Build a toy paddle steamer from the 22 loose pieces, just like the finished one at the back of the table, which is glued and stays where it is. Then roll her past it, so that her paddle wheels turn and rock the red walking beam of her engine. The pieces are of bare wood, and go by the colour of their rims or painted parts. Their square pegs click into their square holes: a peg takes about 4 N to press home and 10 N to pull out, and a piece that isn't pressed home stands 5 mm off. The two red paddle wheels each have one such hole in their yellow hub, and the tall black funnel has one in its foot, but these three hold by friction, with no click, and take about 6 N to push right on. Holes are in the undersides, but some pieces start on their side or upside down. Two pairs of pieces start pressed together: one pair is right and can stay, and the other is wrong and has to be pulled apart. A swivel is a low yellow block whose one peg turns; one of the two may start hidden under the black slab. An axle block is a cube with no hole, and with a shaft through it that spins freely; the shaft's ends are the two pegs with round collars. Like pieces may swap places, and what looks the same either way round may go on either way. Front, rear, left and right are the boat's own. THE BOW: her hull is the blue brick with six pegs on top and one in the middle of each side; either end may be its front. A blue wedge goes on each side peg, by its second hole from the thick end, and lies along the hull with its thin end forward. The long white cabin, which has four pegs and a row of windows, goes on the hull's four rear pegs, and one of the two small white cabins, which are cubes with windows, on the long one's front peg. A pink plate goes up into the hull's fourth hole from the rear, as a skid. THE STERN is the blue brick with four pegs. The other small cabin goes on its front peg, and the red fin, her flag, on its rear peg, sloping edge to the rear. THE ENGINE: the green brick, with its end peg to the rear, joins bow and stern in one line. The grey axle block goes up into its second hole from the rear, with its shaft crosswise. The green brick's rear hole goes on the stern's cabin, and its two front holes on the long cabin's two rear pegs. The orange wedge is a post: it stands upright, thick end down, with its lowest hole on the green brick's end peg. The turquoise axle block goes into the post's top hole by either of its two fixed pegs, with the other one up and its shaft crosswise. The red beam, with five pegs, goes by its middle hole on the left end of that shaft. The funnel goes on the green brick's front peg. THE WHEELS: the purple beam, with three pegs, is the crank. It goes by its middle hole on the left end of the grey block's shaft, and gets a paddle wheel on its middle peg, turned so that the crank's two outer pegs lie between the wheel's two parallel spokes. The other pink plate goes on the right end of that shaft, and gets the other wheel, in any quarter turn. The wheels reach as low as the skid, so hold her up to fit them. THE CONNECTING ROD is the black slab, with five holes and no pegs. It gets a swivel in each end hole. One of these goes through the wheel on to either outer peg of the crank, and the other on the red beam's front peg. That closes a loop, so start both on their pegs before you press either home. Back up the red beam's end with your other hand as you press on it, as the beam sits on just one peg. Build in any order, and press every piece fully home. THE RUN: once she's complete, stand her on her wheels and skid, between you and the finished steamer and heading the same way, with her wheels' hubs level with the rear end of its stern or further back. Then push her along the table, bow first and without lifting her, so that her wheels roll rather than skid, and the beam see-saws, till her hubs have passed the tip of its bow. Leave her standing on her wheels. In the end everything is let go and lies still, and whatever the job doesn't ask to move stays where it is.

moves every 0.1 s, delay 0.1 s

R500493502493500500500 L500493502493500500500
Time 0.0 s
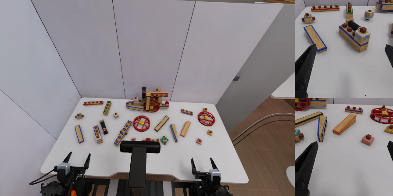C546 R580673311500505600600498500097 L416673316504508600600500496097

R500486504487500501500 L500486505487500501500
R500481509483500501500 L500482510482500501500
R500484513480500501500 L500485514479500501500
R501486517479501501500 L500488518478500501500
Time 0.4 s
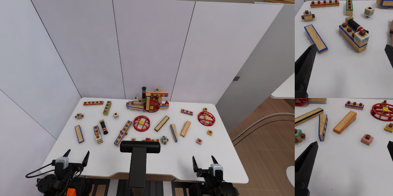C546 R580666313499522598600498501097 L416666318504525597600500496097

R501487520479501500500 L501489521478500502500
R501490524478501501500 L502493524478501501500
R501493526478501501500 L501494527478500501500
R501496529478500501500 L499498530478499502500
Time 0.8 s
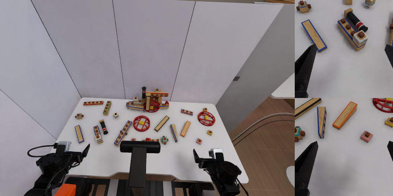C546 R580660319500542591600499501097 L417661324505545589600500495097

R501498531479500501500 L499500532478499502500
R502502534479501501500 L500505533478500501500
R501505535479501501500 L501507535478500501500
R488512531485495500460 L500508523485500501500
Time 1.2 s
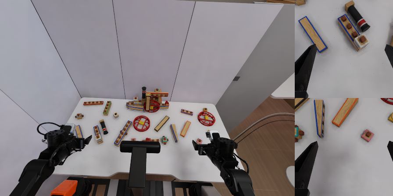C546 R581658331500565576600500501097 L418658336504567574600500495097

R475516526491489500460 L500508512492500501500
R478515514495490500468 L499507501496500501500
R478512513497490500487 L499503499
R474513516498488499500
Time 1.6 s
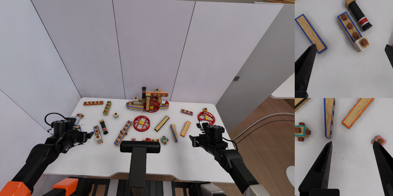C546 R573661338491571570599500513055 L418660339503572569600500496097

R473513516498488499500
R472515516497488499500
R470515517497487500500
R473514516497488500500
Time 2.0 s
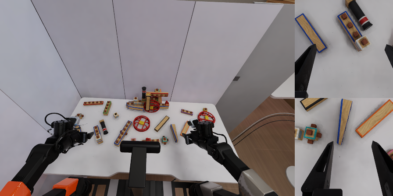C546 R563665344481572567596499529052 L418660339503572569600501495097

R473515516498488500500
R469515518498487500500
R472514516498488500500
R472515516498488500500
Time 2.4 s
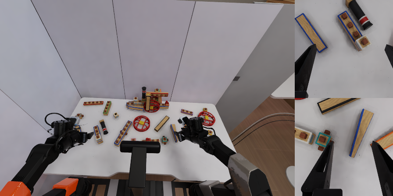C546 R551670351468573561588499547052 L418660339503572569600501495097

R470515517498487500500
R472514516498488500500
R472515517498488500500
R470515518499487500500
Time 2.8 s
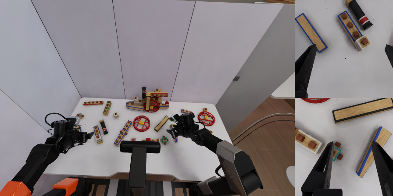C546 R541673356459573555580500560052 L418660339503572569600501495097

R472515517499488500500
R472516516498488500500
R470516517498487500500
R472516517499488500500
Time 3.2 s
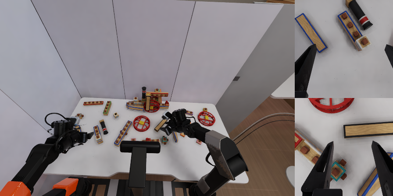C546 R530677362450573547568500573052 L418660339503572569600501495097

R471517517499488500500
R469517517499487501500
R472516516498489501500
R473519516498489500500
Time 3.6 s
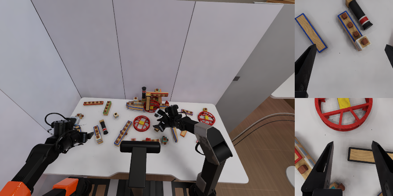C546 R517681370441572537552499585052 L418660339503572569600501495097

R474518515498489500500
R476516513498490500500
R483514509498493500500
R486513507498495500500
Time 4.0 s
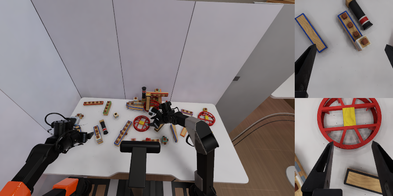C546 R510684374436571529541500591052 L418660339503572569600501495097

R488512505499496500500
R489510504499497500500
R491508503
R493506503499498501500
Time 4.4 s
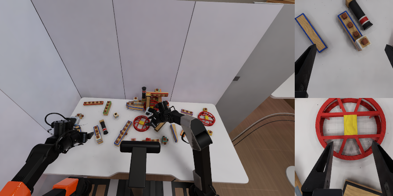C546 R505687377435572526537500593052 L418660339503572569600501495097

R493506503
R494507503499498500500
R493506502
R495505501500498500500
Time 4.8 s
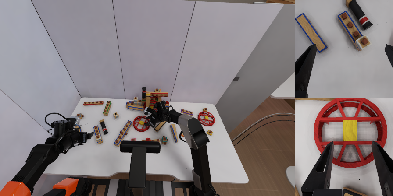C546 R503689378434571524535500594052 L418660339503572569600501495097

R497504500
hold
hold
hold
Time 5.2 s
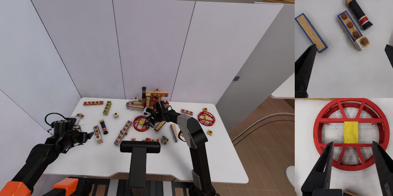C546 R502690378434571523533500594052 L418660339503572569600501495097

hold
R495506502499501500500
R491512504
R491513503
R492513503
R493510503
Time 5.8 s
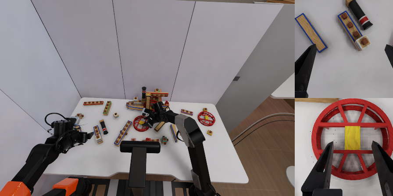C546 R499693379434571522533501594052 L418660339503572569600501495097

R494508503
R495507503
R495507503
R496506502
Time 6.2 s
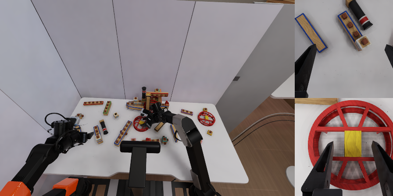C546 R496696379434571522533501594052 L418660339503572569600501495097

R496505502
R496505503
R498503502500501500460
R499502501500501500460
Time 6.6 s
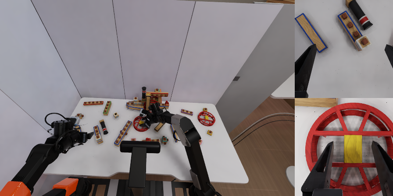C546 R495698380434571522533501594039 L418660339503572569600501495097

R500501501500501500461
R501501500500501500477
R501500500500501500477
R501500500500500500477
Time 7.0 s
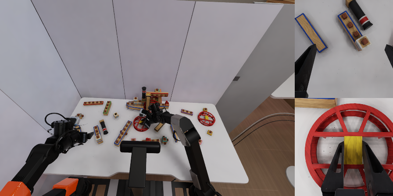C546 R495697380433571523533501594024 L418660339503572569600501495097

hold
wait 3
R502488500
R503476499
R515474496500501498490
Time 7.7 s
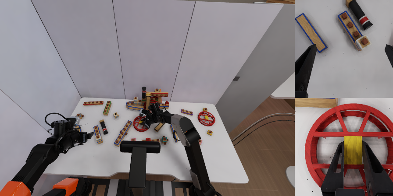C546 R495696379435573521534503594024 L418660339503572569600501495097

R526472495502502498490
R530475495502502498490
R533480494501502498490
R534483492501502498490
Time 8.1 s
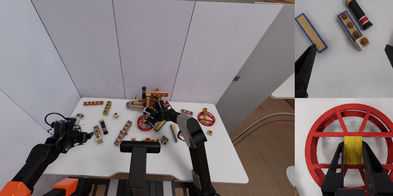C546 R504690377437574522535501594024 L418660339503572569600501495097

R538486491500503498490
R524487494
R524487494501501500490
R530489492501501499490
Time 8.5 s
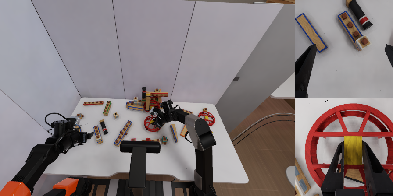C546 R516687374440576523537501593023 L418660339503572569600501495097

R538489490
R526489494501502500490
R525490493500502500490
R529492491
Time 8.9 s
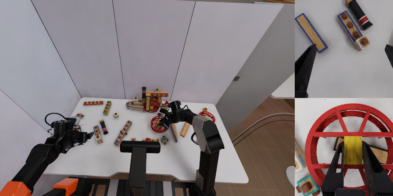C546 R527685372442578524539501592023 L418660339503572569600501495097

R538492491500503499490
R526492494
R524492493501502501490
R529493491500501501490
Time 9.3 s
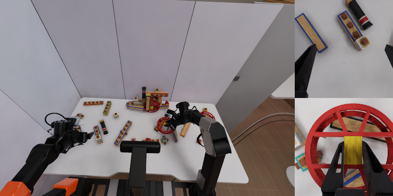C546 R538684369443579525541501591023 L418660339503572569600501495097

R539494491500504500490
R525494494501503501490
R524494493501502501490
R529495491501502502490
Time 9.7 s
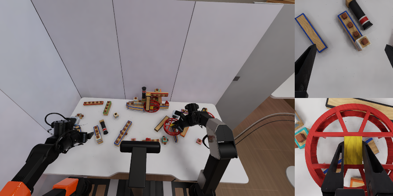C546 R550683365443578525542502591023 L418660339503572569600501495097

R539496491500504501490
R526496494
R524497493500503502490
R529498491501502502490
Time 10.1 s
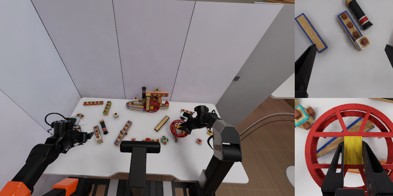C546 R561682363443578527546502589023 L418660339503572569600501495097

R539499490501505502490
R525498494501504502490
R524499494501503502490
R528500492502502502490
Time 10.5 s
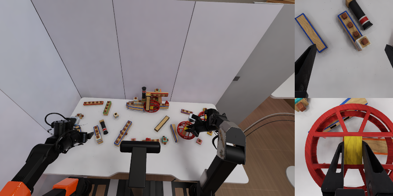C546 R572682359442576530548502588023 L418660339503572569600501495097

R538502491501505502490
R525501494500504502490
R524503494500504502490
R527503493502503502490
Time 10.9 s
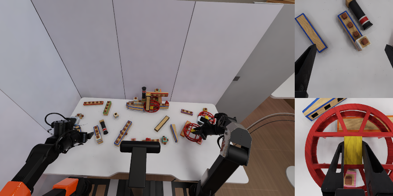C546 R583683356442574533551501586023 L418660339503572569600501495097

R533504493501505503490
R519503497500503502490
R514505498500503502490
R513506497
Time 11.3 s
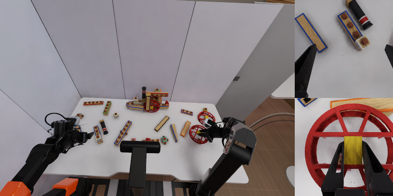C546 R592684354442573537555501584023 L418660339503572569600501495097

R516507496501502502490
R512506497501502502490
R508504498
R505505499
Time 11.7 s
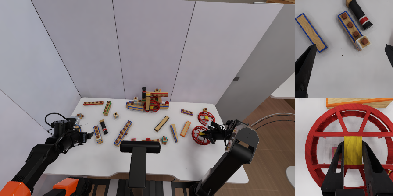C546 R597686353442572539556501583023 L418660339503572569600501495097

R503507500
R502508500
R502508500
R502507500
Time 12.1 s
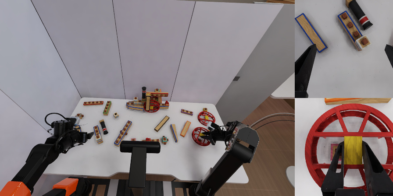C546 R598689352442571539557501582023 L418660339503572569600501495097

R501504500
hold
hold
hold
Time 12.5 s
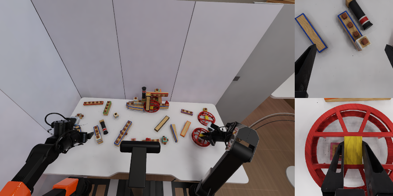C546 R598690352442571539557501582023 L418660339503572569600501495097

hold
R497500496
R493500492
R494499492
R494496494500501499490
R494497494
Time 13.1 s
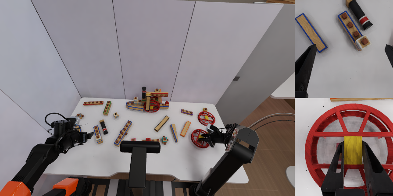C546 R596691350441571539557502582023 L418660339503572569600501495097

R494498493
R496498494
R499500497
R501503499
